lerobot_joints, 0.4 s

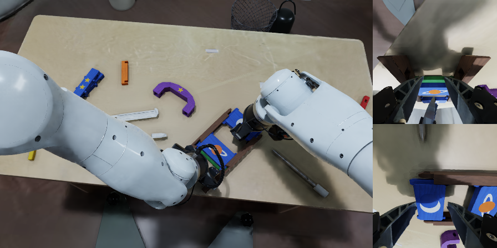R joints -5 -54 -26 -68 -114 -41 -28, 525 -168 33, 14 20 -97, -82 58 0, 61. L joints -12 -94 56 -99 37 11 -28, 402 -82 18, 43 -30 -85, 58 81 0, 43. Camera 181 -62 745, 41 7 -91, 17 -99 0
{"right_j1.pos": -5.3, "right_j2.pos": -54.3, "right_j3.pos": -25.6, "right_j4.pos": -67.7, "right_j5.pos": -113.9, "right_j6.pos": -40.6, "right_j7.pos": -28.2, "right_grip.pos": 77, "left_j1.pos": -12.3, "left_j2.pos": -94.0, "left_j3.pos": 55.6, "left_j4.pos": -98.8, "left_j5.pos": 36.6, "left_j6.pos": 11.0, "left_j7.pos": -27.7, "left_grip.pos": 55}

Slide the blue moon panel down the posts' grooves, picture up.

{"right_j1.pos": -5.7, "right_j2.pos": -51.9, "right_j3.pos": -24.0, "right_j4.pos": -75.5, "right_j5.pos": -111.6, "right_j6.pos": -43.4, "right_j7.pos": -21.9, "right_grip.pos": 77, "left_j1.pos": -12.3, "left_j2.pos": -94.0, "left_j3.pos": 55.6, "left_j4.pos": -98.8, "left_j5.pos": 36.6, "left_j6.pos": 11.0, "left_j7.pos": -27.7, "left_grip.pos": 57}
